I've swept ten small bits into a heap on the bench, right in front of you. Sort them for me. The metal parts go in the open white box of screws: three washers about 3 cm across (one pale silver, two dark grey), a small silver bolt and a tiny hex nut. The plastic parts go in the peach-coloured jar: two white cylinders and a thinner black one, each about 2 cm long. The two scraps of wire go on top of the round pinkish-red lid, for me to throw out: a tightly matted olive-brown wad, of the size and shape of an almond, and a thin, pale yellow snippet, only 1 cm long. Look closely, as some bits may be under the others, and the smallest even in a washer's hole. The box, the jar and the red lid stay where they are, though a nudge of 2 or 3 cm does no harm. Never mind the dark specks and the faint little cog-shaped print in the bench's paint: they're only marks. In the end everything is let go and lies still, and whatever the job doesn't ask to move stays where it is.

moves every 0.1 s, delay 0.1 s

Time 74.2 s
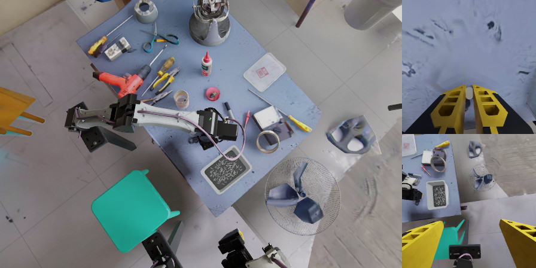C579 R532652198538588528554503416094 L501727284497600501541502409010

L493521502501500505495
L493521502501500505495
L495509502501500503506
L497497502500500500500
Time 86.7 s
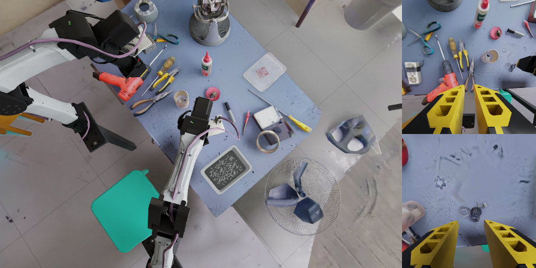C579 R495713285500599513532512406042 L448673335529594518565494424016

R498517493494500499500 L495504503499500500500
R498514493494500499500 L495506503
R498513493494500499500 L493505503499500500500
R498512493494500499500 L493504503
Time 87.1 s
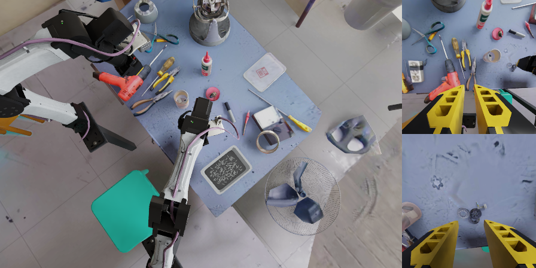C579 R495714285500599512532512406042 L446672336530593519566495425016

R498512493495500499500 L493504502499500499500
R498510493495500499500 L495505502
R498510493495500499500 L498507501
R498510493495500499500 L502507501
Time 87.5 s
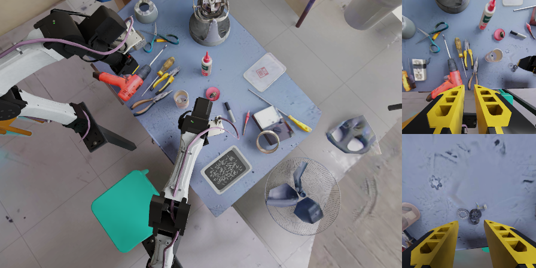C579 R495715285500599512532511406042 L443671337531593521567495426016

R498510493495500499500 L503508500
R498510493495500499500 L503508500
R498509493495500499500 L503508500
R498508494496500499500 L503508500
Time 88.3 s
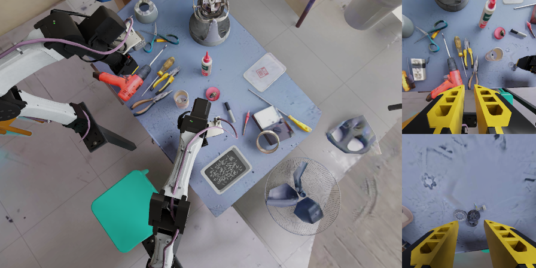C579 R495717284501600509533508406042 L443672336531593519566494425016

L504503501
L503503502
L503503502
L503503501
L503503501
L503503501
L503503501
L503503501
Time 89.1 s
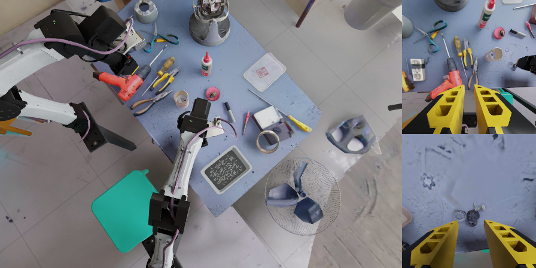C579 R495717284501600508532507406042 L443672336531593519566494425016

L503503501
L502503501
L501501501
hold
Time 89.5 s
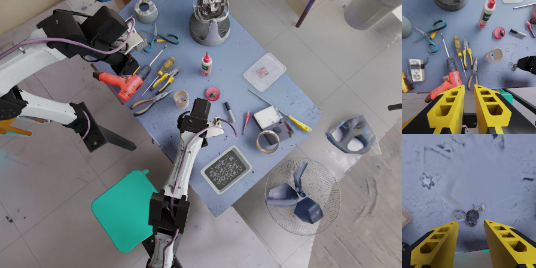C579 R495717284501600508532507406042 L444673337531593519566493425016

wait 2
R500501500500505501500
R499503499499510501500
R498505499499514501500
R498505499499516501500
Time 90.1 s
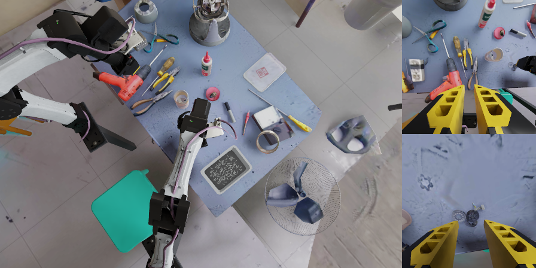C579 R495718283501600507526507404042 L444673337531593519566493425016

R498505499499517501500
R498506498499518501500
R499510497497513501500
R499514496496508501500
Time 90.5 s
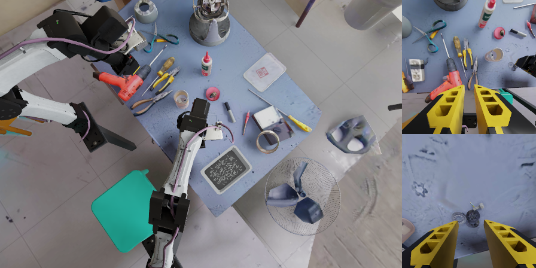C579 R494719284501600506510506401042 L444673337531593519566493425016

R499517495496504501500
R499515496496502501500
R499512496497501501500
R499512496497501501500
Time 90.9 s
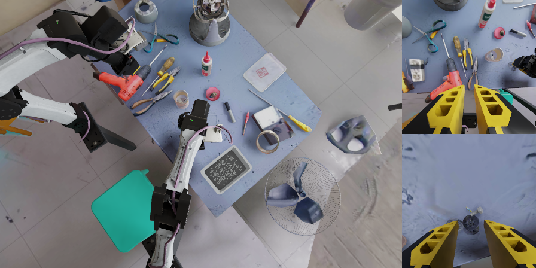C579 R493724283500600502507502400042 L444673337531593519566493425016

R499511496497501501500
R499514496496500501500
R499516495496500501500
R499517494496500501500
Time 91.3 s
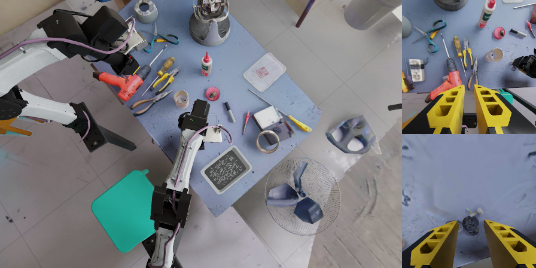C579 R493724283500600501507501400042 L444673337531593519566493425016

R499517495496500501495
R499517495496500501495
R499517494496500501492
R499517493495500501492
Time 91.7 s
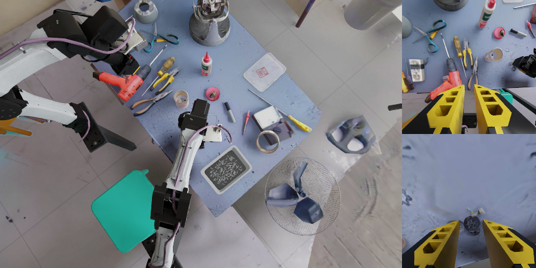C579 R493724283500600502507502400035 L444673337531593519566493425016

R499517492495500501492
R499517491495501502492
R499517492495501502492
R498517492495500502492
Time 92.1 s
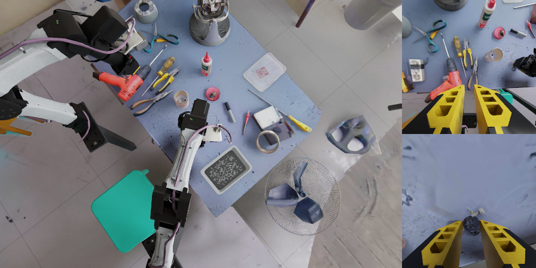C579 R493724283501600502507502400027 L444673337531593519566493425016

R498517493496500502492
R498517493496500502495
R499517492496500502495
R499508494498500501506
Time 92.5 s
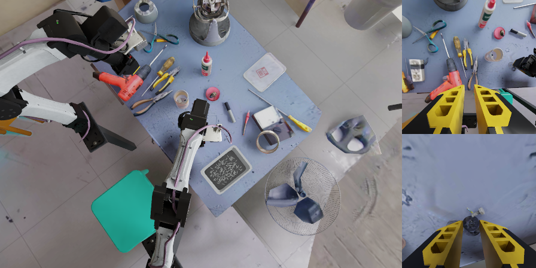C579 R493724283501600502507502400026 L444673337531593519566493425016

R499499496500500501500
R500487499503500500500
R501476501506500499500
R501467503508500499500
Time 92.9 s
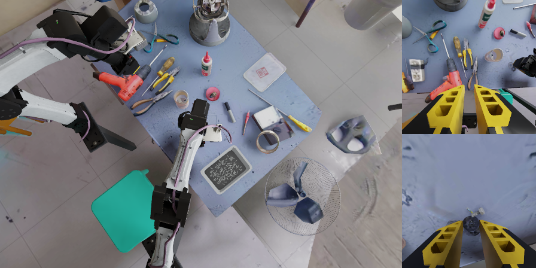C579 R493724283501600502507502400027 L444673337531593519566493425016

R501459505510500498500
R502463506509500499500
R501471504507500499500
R501480502505500500500
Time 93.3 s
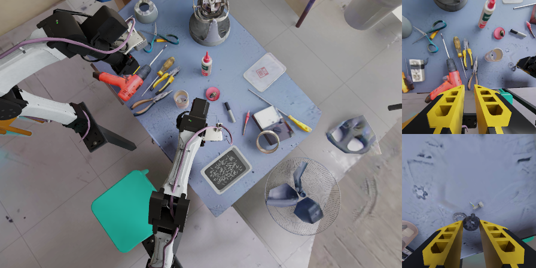C579 R494718284502600507507507400027 L444673337531593519566493425016

R501484501504500500500
R501484501504500500500
R500484501504500500500
R501484502504500500500
R501484501504500500500
R501484501504500500500
R501484501504500500500
R501484501504500500500
R501484502504500500500
R500485501504500500500
R500489501
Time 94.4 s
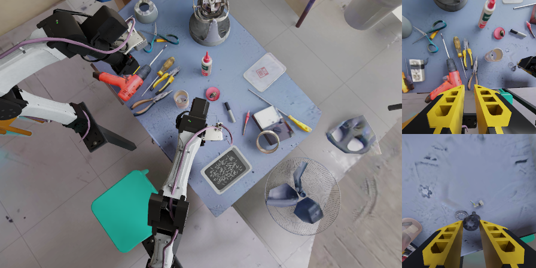C579 R494715285502600509507509401027 L444673337531593519566493425016

R500493500
R500496500
R500497499
R500497500
R500497500
R500496500
R500496500
R500496500
R500496500
R500496500
R500497500
R500497500
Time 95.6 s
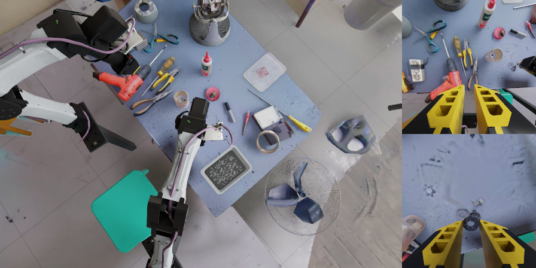C579 R494714284503599510507510401027 L444673337531593519566493425016

hold
hold
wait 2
R502488499502497499500
R503476497505494498500
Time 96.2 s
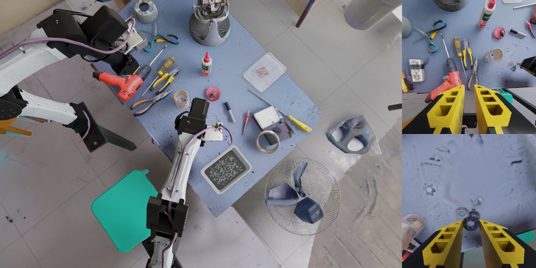C579 R493714284502599510507510401027 L444673337531593519566493425016

R511472487505490497500
R519473478503486497500
R523481476502486497500
R525492473499485497500
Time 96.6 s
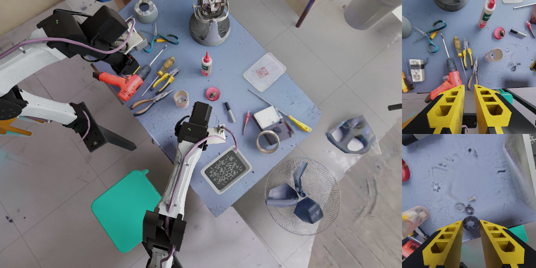C579 R498704278504599515516514402027 L444673337531593519566493425016

R524499470497484497500
R522500472497484497500
R523498472498483497500
R525497471499483496500
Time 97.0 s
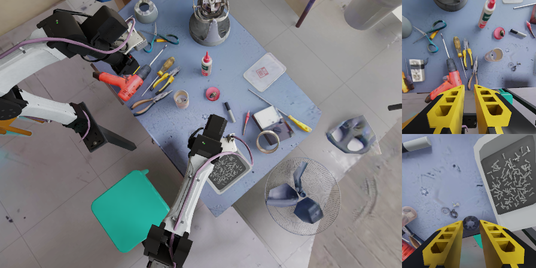C579 R506703267503599512527511404027 L444673337531593519566493425016

R525497472500484496500
R527499472499484497500
R527502472499484497500
R524505475498485498500
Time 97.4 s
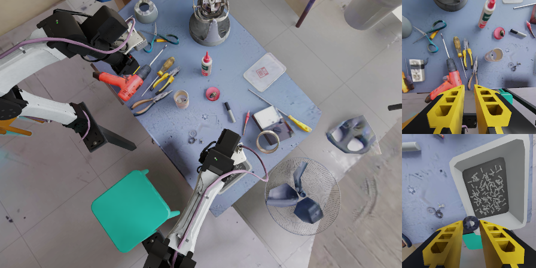C579 R515702256504599512538509408027 L444673337531593519566493425016

R517513481496485499500
R512517489496485500500
R507521494496486501500
R506522495495488502500
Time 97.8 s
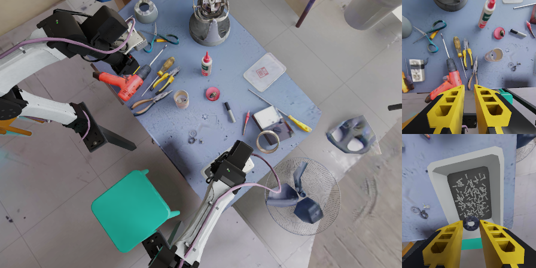C579 R519704249503600509548506412027 L444673337531593519566493425016

R505519497496491502500
R503521499495494502500
R502523500495496503500
R501525500494497503500
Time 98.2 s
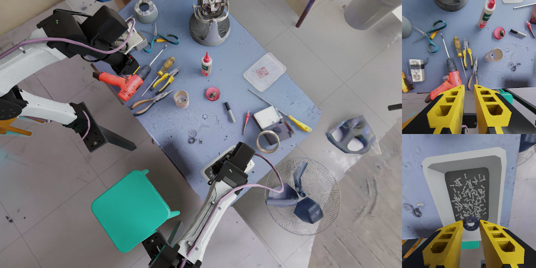C579 R521706248502600508553505415027 L444673337531593519566493425016

R501525500494498503500
R501523500495498503500
R501522500495498503500
R502519501496498503500
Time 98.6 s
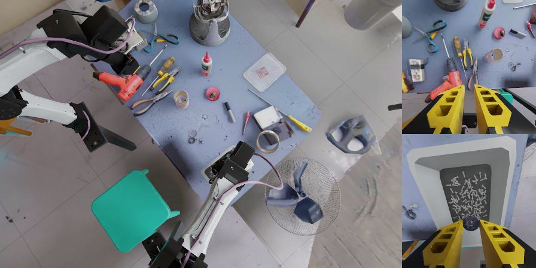C579 R521709248501600505553504415027 L444673337531593519566493425016

R501517501496498502500
R501514501497499502500
R501512502497499501500
R502512501497499501500
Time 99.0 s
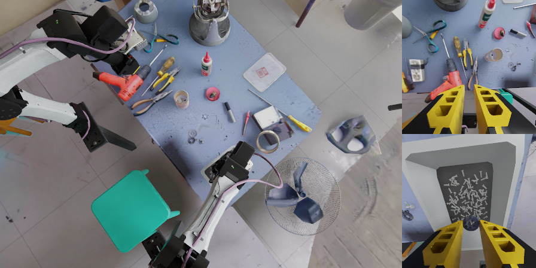C579 R521710248500600504553503415027 L444673337531593519566493425016

R502512501497499501500
R502512501498499501500
R502512501497499501500
R502512501497499501500
R501512501497499502500
R502512501497499502500
R502512501497499501500
R502512502
R502512502
R502512502
R502512501
R502512501498499501500
R502512501497499501500
R502512501497499502500
R501512500497499502500
R501512501497499501500
R501512502
R502512501
R502512501497499501500
R502512501497499501500
R501512501497499501500
R502516501496499502500
R501520501495499503500
R501521501495499503500
R502520502496499502500
R503514503497499501514
R503512503498499501508
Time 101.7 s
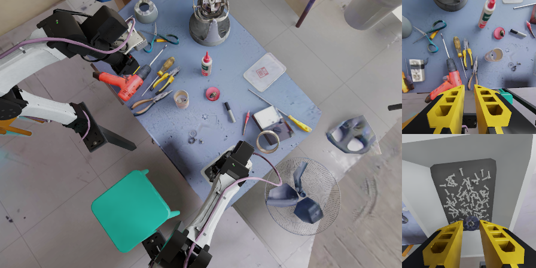C579 R520713248498600502553502415031 L444673337531593519566493425016

R503511502
R503511502
R502511502
R502511503
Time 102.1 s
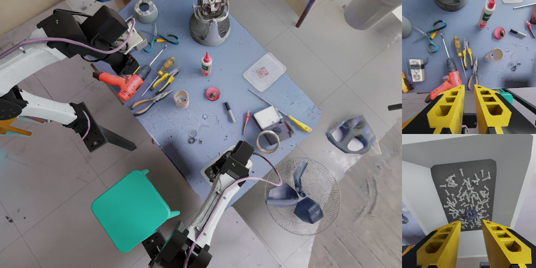C579 R520713248498600502553502415035 L444673337531593519566493425016

R502511503
R503501502500499499500
R503490503503499498500
R499474510506497496500
R495458516509495493500
R487462527508491494500
R480473538506488496500
R480489536503488498500
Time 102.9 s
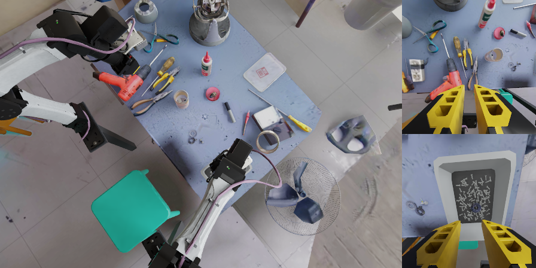C579 R518701254504599512559507419035 L444673337531593519566493425016

R479502534499489500507
R479512534497489501507
R480516534496490501505
R478515536497489501500
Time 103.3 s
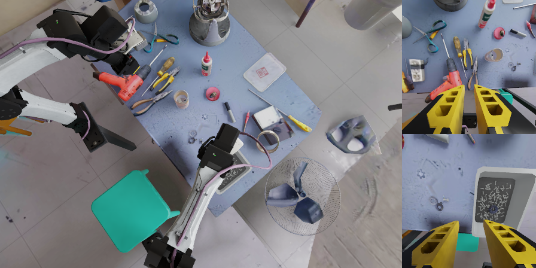C579 R511700265504599514567508426041 L444673337531593519566493425016

R478513537498489500500
R480512535498490500500
R478514535498490500500
R477515536498490500500
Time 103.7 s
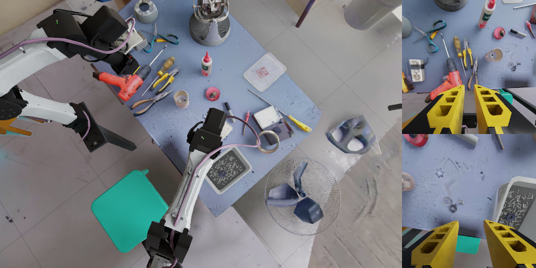C579 R504700276503599516574509433042 L444673337531593519566493425016

R479515533499491500500
R477520533498491500500
R477523530498491500500
R480524528498492500500
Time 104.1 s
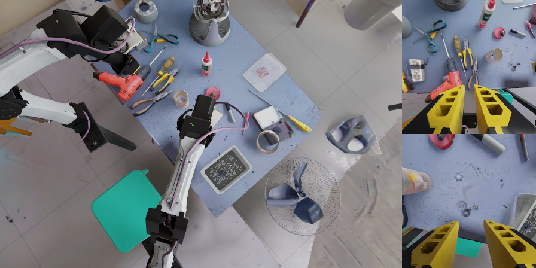C579 R498702288502598519579510440042 L444673337531593519566493425016

R483531517495494501500
R488533508493495501500
R492534503492496501500
R493532502493497501500
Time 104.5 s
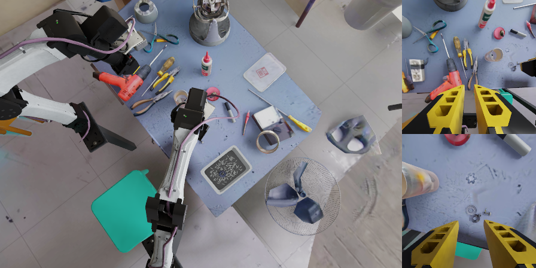C579 R494707291501599516582508443042 L444673337531593519566493425016

R494524503495497501500
R494522502495497500500
R495521501495497500500
R495523500495498501500
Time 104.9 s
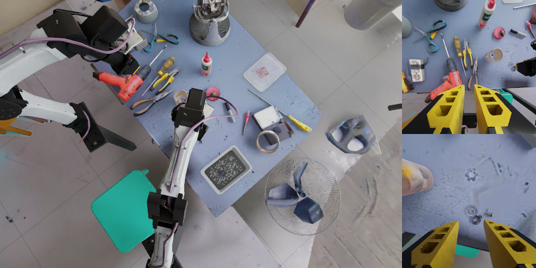C579 R493710291500599513582507443042 L444673337531593519566493425016

R496525499494498501500
R496526499494498501500
R496527498494498501500
R496523499495498501500
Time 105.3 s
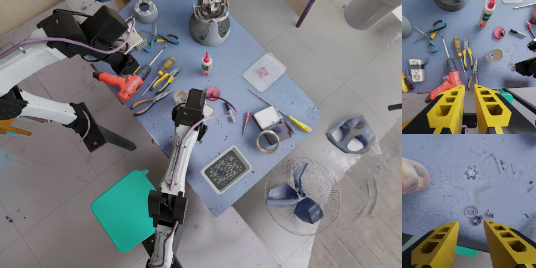C579 R493713290500599511582506443042 L444673337531593519566493425016

R496520500496498500500
R496519500496498500500
R496519499496498500500
R496519500496498500500
R496519500496498500500
R496519500496498500500
R496519500496498500500
R496519500496498500500
R497517500496498500500
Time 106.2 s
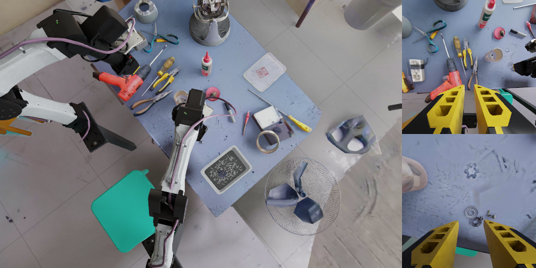C579 R492715290499600509582505443042 L444673337531593519566493425016

R499510500
R501501502
R503495503
R503495503
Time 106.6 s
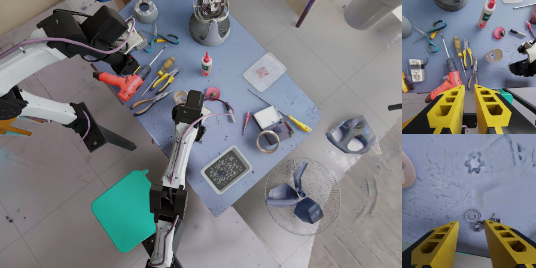C579 R491719290499600506583504444042 L444673337531593519566493425016

R502496503
R502496502
R502496502
R502496502
R502496502
R502496502
R502496502
R502496502
R502496502
R502496502
R502496502
R503499502
R504501501
R505504501500500500500
R506506499
R505511498497501500500
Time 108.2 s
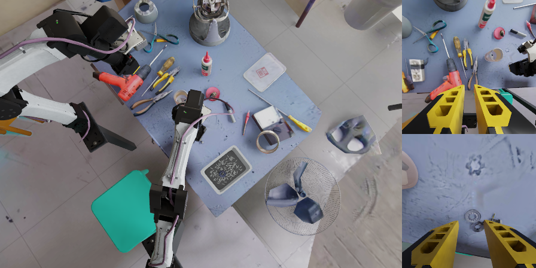C579 R492719290499600506583504445042 L444673337531593519566493425016

R505515497496501500500
R505517496496501500500
R505515496496501500500
R505511496497501500500
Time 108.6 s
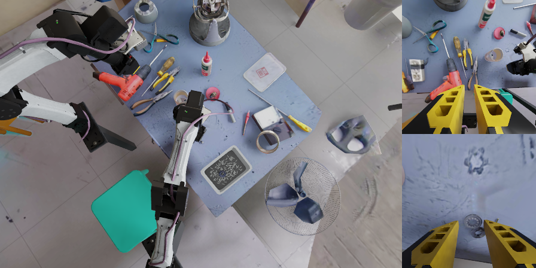C579 R492723290498600503583503445042 L444673337531593519566493425016

R505512496497501500500
R505511496
R504513496497501500500
R504515495496501501500
R504516494496501501500
R504516494496501501495
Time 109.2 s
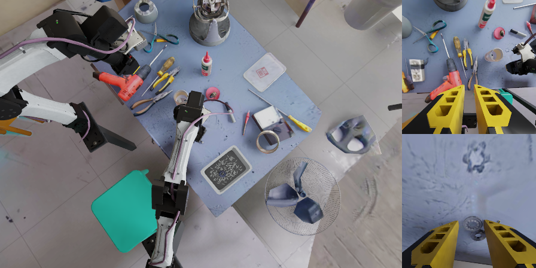C579 R492724289498600502583503445042 L444673337531593519566493425016

R504516494496501501495
R503516494496501501492
R503516494496501501492
R503516494496501501492
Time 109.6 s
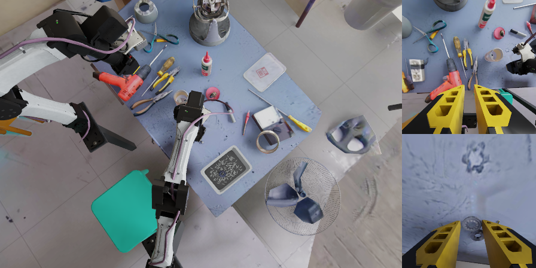C579 R492724289499600502583502445032 L444673337531593519566493425016

R503516494496501501492
R503516494496501501492
R503516494496501501495
R503516494496501501495
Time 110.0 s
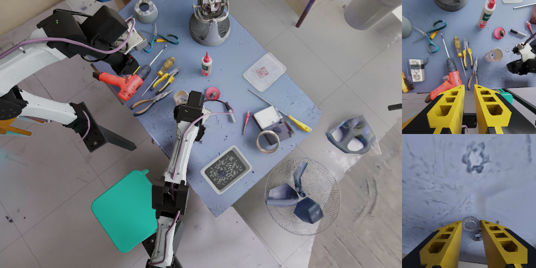C579 R492724289499600502583502445030 L444673337531593519566493425016

R503504494498501501506
R502492495500501500500
R502473495504500499500
R502454495508499498500
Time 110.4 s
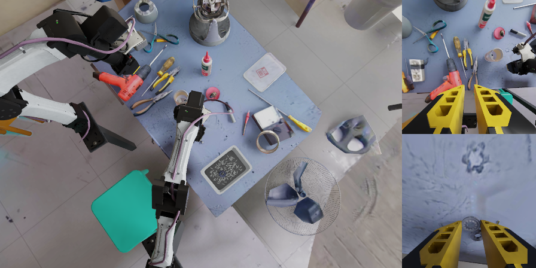C579 R492724289499600502583502445030 L444673337531593519566493425016

R510439487511499498500
R518426484514499497500
R526435477513500497500
R530452473509502497500
